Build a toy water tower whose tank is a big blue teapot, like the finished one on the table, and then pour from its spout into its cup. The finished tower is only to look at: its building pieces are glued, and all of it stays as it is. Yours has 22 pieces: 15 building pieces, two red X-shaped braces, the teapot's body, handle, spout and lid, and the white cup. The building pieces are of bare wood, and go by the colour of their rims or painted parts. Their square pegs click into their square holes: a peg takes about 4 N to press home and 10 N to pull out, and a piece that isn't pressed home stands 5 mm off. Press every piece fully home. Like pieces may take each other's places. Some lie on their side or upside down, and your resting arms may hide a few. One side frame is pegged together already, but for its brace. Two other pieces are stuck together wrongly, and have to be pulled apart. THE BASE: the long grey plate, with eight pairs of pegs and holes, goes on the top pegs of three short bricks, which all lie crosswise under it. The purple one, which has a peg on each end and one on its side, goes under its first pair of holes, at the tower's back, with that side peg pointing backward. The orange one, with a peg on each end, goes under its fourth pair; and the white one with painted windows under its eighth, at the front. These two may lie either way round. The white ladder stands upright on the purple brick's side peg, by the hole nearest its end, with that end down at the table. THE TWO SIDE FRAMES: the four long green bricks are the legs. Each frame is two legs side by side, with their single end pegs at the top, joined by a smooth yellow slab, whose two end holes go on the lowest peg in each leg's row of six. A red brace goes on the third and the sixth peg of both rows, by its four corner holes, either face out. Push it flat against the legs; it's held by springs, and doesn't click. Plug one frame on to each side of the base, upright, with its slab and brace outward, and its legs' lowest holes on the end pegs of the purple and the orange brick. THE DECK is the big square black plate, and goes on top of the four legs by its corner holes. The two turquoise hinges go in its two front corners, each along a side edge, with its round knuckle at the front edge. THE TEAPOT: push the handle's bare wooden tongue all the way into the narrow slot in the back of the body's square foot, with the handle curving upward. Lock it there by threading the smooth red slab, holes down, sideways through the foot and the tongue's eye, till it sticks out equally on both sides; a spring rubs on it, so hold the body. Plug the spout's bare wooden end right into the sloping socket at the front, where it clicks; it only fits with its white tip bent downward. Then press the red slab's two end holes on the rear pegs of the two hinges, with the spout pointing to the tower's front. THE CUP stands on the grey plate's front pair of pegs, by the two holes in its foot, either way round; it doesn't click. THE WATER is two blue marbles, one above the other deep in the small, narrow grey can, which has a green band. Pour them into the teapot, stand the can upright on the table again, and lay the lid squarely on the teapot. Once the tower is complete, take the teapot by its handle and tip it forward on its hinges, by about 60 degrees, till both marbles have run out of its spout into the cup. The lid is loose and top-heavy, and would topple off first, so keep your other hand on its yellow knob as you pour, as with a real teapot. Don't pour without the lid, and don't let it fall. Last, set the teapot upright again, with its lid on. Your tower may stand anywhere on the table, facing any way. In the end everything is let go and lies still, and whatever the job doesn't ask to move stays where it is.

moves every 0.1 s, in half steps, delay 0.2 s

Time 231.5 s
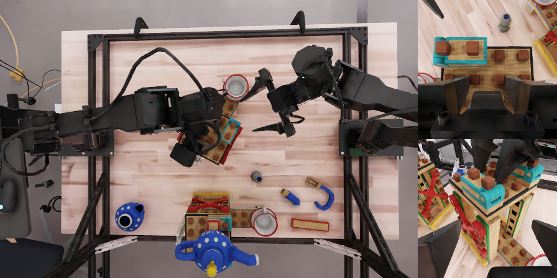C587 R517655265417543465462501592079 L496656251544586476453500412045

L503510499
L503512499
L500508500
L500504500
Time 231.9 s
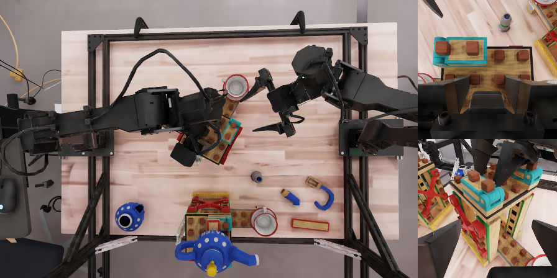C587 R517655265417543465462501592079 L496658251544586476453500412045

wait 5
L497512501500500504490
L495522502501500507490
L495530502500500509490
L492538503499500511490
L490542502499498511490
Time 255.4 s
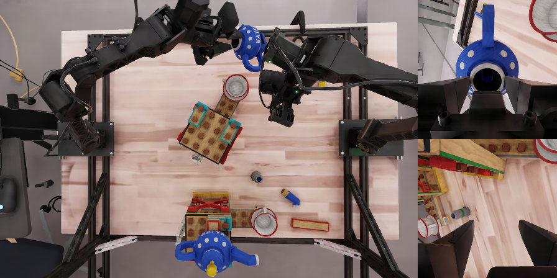C587 R536670266474587457520548585050 L513669320581558507447579469046

R509528386516392521500
R521530390514392520500
R527528391512392521500
R538528392508392520500
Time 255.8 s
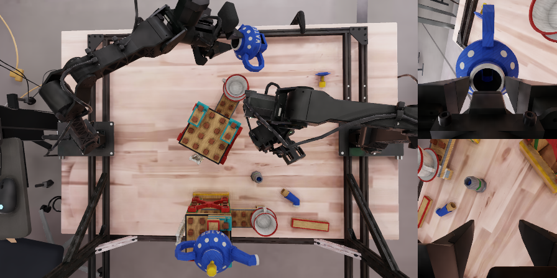C587 R537675243494590456448535578050 L513669320581558507447579469046

R544528397506390521500
R551526400504390520500
R557526406502388519500
R564526411498388517500
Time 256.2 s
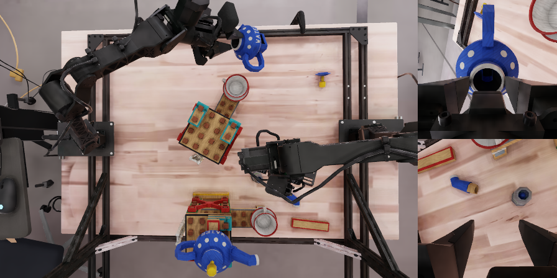C587 R545681221513592463404521520050 L513669320581558507447579469046

R566526415497388516500
R558530410496390513500
R544534401494390513500
R533544392493394510500
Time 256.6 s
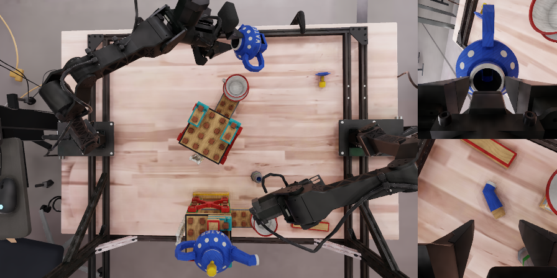C587 R557686203526594477417509445050 L513669320581558507447579469046

R529552383494398508500
R524544409495426506500
R519530438496450505500
R509516473499478502500
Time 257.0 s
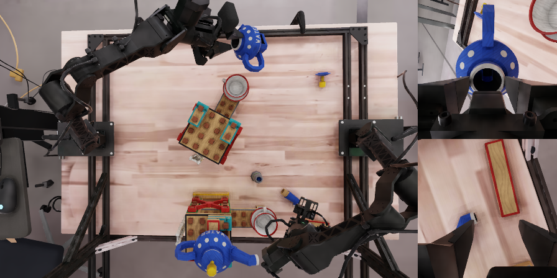C587 R564696181531595493473501404050 L513669320581558507447579469046

R502504492500494500500
hold
hold
hold
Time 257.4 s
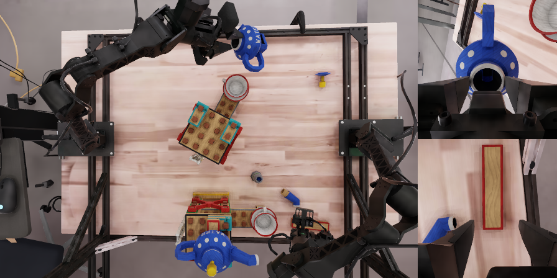C587 R566699176530595496488500401050 L513669320581558507447579469046

hold
R503518499
R506534501
R511550501
R510556498
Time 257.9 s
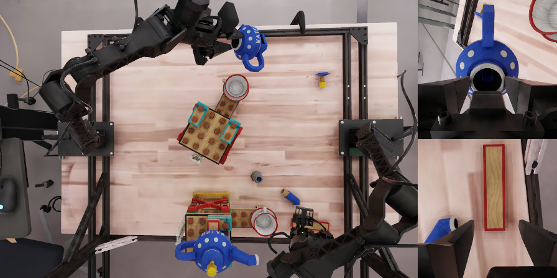C587 R566701176531595497488500401050 L513669320581558507447579469046

R508544497
R504528500
R502512501500500500467
R500506500500500500467
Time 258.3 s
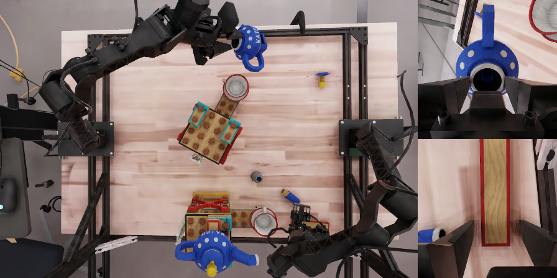C587 R568710176530595496488500401050 L513670320581558507447579469046

R500500500500500500478
R500500500500500500487
R500500500500500500487
R500500500500500500487
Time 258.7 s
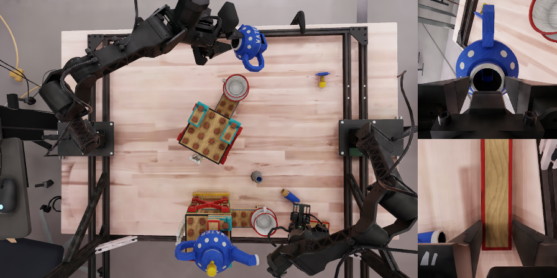C587 R568711176531595497488500401031 L513670320581558507447579469046

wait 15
R500486504500502500490
R499472511500504500490
R498452550502520501490
R501438585502534501490
R502448614502554501490
R501458625502566501490
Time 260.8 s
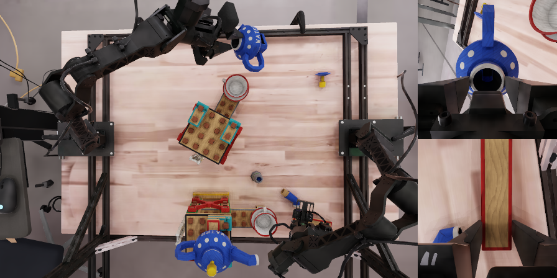C587 R568704182530595494479501402031 L513669320581558507447579469046

R486474629502586501490
R465482625503598504490
R465490625502606501490
R469492623499610502490
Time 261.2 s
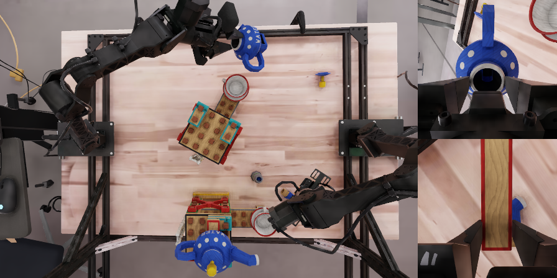C587 R566696207523596483434502425031 L513669320581558507447579469046

R483496621499610502490
R493498619499610502490
R491510609497604501490
R477518600496598503490
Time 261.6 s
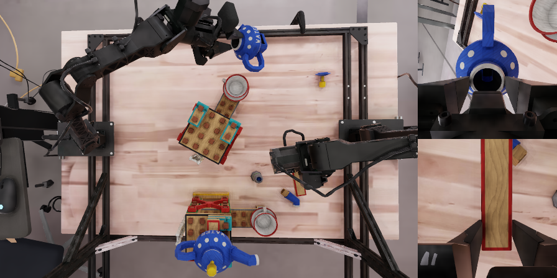C587 R561695232504596473400502492031 L513669320581558507447579469046

R449534582496576505490
R430548570496558505490
R445552544497534505490
R468548524498518504490
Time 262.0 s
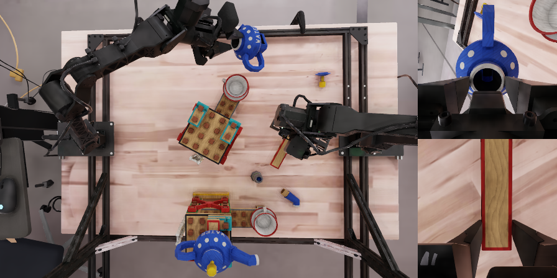C587 R554700251486596475414501552031 L513669320581558507447579469046

R489534508
R496520503
R500508500
hold
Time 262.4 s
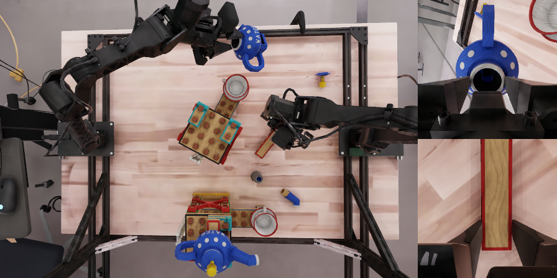C587 R548708256481595476421500562031 L513669320581558507447579469046

hold
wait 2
R498506499
R500512500503500499490
R500510500
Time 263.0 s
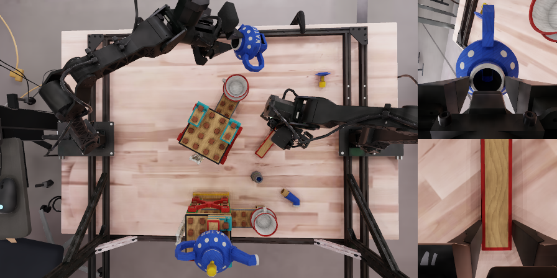C587 R548709256481595476421500562031 L513669320581558507447579469046

R500504500
hold
hold
hold
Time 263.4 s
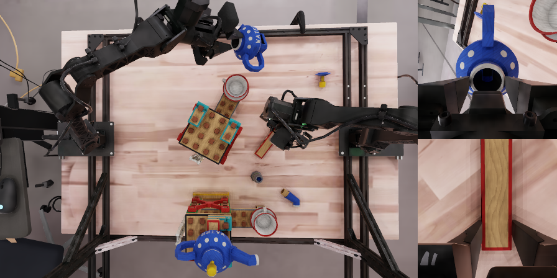C587 R548711256481595476421500561031 L513670320581558507447579469046

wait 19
R500500500500500500517
R500500500500500500517
R500500500490502506514
R500500500481500511500
R498498499463500526500
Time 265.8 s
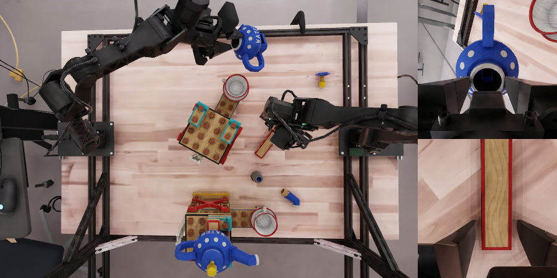C587 R549711255481595476421500562046 L513669320581558507447579469046

R499496497450498538500
R500496496443498543500
R498498495443498543500
R497498496445500544500
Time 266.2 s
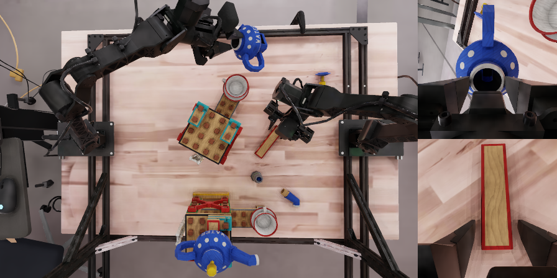C587 R548710255463580452422501562047 L513669320581558507447579469046

R499500497447500541500
R500500500464500527500
R499500502481500515500
R498500499493500505500
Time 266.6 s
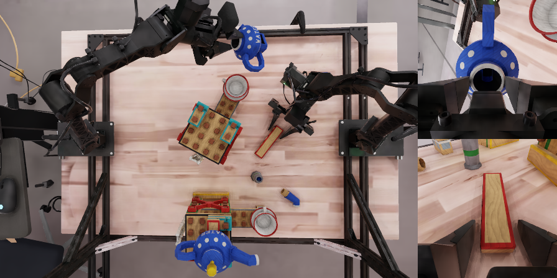C587 R548710255445544429421501562047 L513669320581558507447579469046

hold
R499500502502500501470
R500500500500500500470
R500500500500500500481
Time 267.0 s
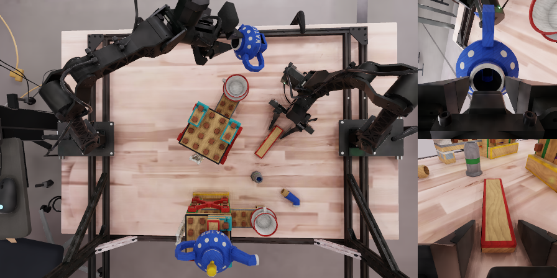C587 R548710255443538427421501562042 L513669320581558507447579469046

R500500500500500500487
R500500500500500500487
R500500500500500500487
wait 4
R497486505501502498490 L481498497502502510490
R497472510501504494490 L466492492504506520490
R487444540505516480490 L428486478505514536490
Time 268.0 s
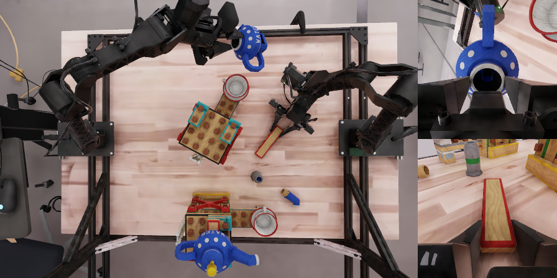C587 R548710255443538427421501562031 L513670320581558507446578469046

R482426565509528469490 L400484467506520547490
R488408588510544458490 L378498453504526551490
R498396595510556453490 L370520447501530552490
R516382590510566456490 L394524452499526542490
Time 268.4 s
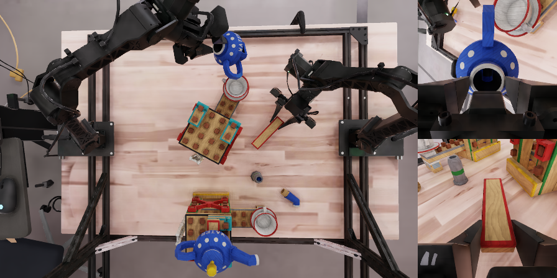C587 R545698264441550437432510572031 L497667315564577500425563479046

R532374580509572460490 L418522462498520532490
R526388573507568472490 L459510480497510514490
R514404567507560481490 L485504490500506504490
R460446572509534495490
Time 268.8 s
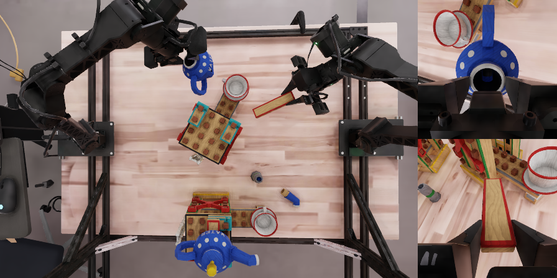C587 R549675282437571468475520595031 L478670307542590491409541492046

R416476581512516503490
R383506579512504508490
R374516576513502509490
R389524559510500507490
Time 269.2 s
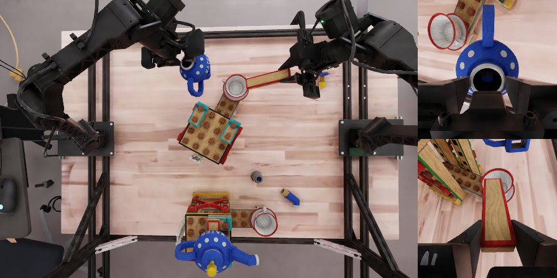C587 R539666296435575487497514599031 L477670306541591491409541493046

R406522545507500508490
R448514524
R478504509
R495500502
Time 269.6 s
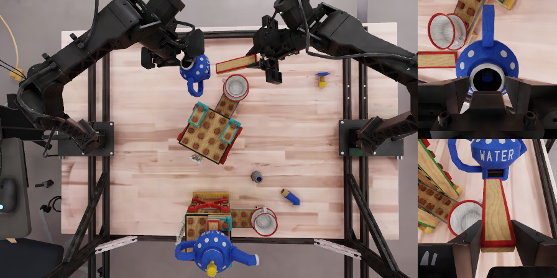C587 R519671307431572492497508600031 L477670306541591491409541493046

hold
hold
hold
hold
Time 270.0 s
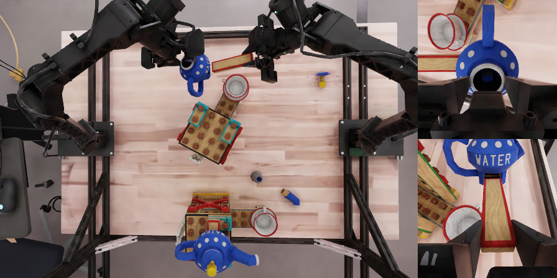C587 R517671308431572492497508600031 L477670306541591491409541493046

R494500499
R490502497
R487506498
R486506497503500499490
R490504497
R496502498
hold
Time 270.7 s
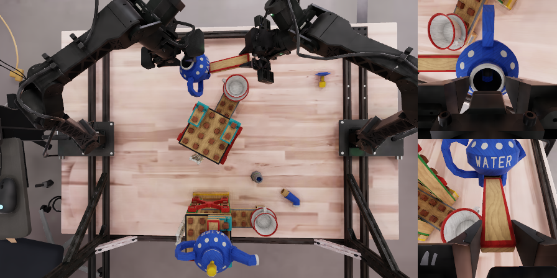C587 R515672308431572493497507600031 L477670306541591491409541493046

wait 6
R497502501
R496502500
R496502500
hold
